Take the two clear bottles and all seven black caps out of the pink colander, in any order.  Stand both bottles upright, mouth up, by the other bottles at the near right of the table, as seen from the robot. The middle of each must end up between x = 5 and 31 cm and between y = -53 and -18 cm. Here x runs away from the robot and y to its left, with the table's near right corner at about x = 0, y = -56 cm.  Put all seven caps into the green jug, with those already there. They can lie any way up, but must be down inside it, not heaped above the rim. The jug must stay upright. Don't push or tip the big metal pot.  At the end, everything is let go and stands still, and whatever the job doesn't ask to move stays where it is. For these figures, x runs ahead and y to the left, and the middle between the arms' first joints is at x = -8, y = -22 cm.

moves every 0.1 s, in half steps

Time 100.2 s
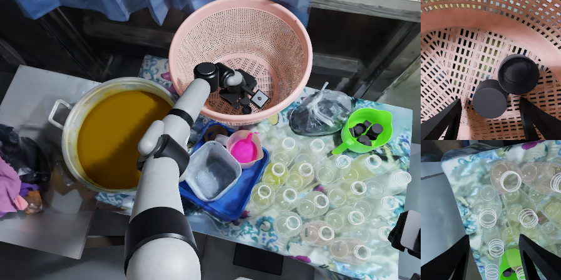C571 R578665249496600495411499545048e601578179 L504726359521598496434511426058e463637287

L504504499
hold
hold
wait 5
L500500498500500500495
L500500500500500500495
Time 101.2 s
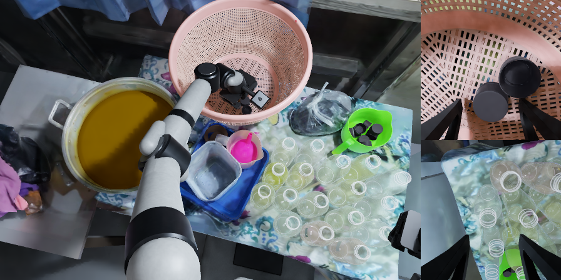C571 R578665249496600495411499545048e601578179 L505726359522598496434511426055e463638287

L500500500500500500490
L502498500500500500490
L500500500500500500490
L500500500500500500490
L500500500500500500490
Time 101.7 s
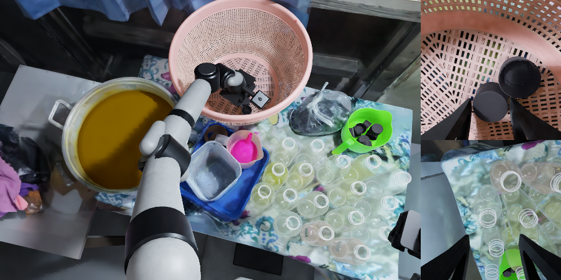C571 R578665249496600495411499545048e601578179 L505726359522598496434511426036e463638287

L500498500500500500490
L500498500500500500490
L500500500500500500490
L500498500500500500495
L500500500500500500495
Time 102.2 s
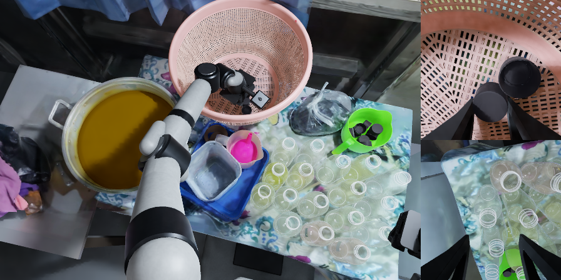C571 R578665249496600495411499545048e601578179 L505726359522598496434511426032e463637287

L496492501500500500495
L494484501500500500505
L489472504
L481464506
L480450510506498501500
